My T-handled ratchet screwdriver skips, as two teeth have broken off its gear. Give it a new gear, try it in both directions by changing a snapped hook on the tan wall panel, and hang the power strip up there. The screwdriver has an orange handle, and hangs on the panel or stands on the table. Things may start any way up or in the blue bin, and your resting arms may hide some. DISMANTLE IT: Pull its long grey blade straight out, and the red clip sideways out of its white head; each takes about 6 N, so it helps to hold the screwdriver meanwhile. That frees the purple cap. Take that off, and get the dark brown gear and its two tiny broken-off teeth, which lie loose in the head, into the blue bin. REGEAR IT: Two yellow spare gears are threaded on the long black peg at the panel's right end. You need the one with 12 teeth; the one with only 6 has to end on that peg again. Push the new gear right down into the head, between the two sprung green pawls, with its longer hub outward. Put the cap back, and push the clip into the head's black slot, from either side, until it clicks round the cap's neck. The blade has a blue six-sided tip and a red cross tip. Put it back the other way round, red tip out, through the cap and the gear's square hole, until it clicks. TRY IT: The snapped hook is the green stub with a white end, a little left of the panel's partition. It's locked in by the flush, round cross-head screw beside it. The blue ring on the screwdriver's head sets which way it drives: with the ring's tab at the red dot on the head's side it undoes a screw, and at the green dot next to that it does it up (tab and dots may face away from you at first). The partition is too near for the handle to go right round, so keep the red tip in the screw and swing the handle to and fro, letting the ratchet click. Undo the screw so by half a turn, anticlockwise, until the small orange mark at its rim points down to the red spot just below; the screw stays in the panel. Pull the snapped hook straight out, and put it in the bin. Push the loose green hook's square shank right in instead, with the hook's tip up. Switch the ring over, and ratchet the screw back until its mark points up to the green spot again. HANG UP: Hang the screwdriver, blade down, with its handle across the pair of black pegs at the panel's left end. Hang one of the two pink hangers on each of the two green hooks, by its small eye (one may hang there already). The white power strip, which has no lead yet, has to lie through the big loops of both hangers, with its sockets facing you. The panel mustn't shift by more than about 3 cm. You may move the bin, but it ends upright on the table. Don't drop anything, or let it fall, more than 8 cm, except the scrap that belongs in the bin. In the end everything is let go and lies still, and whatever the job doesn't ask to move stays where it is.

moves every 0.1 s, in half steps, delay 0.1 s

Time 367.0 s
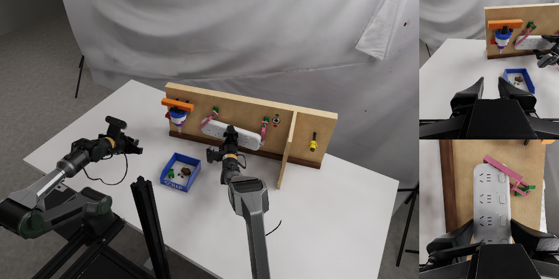C544 R522720487504503600500400503072 L432699459534558574590501457031

R529484487
R526484488504502500490
R522482490
R521482489505502499490
R521484489507502500490
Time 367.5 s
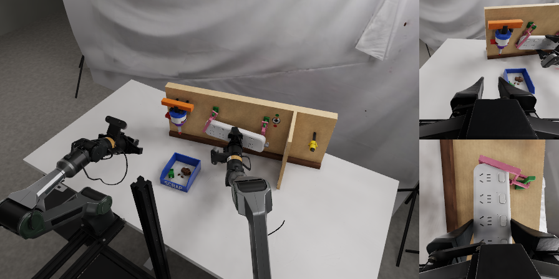C544 R526720485505503600500400503072 L432699459534558574590501457031

R521484489506502501490
R517486491
R513484494
R509484496
R507484497
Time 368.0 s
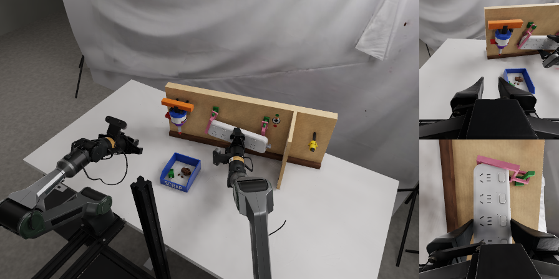C544 R527720484506503600500400503072 L432699459534558574590501457031

R509484496
R507484497
R507486497
R505492499
hold
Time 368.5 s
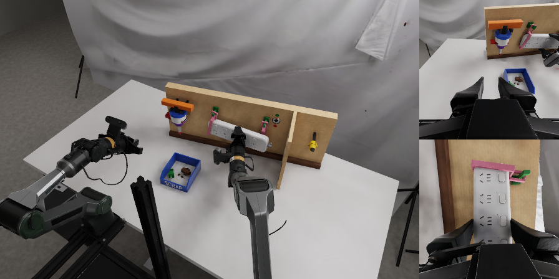C544 R528718484506500600501400500072 L432699459534558574590501457031

hold
hold
hold
hold
hold
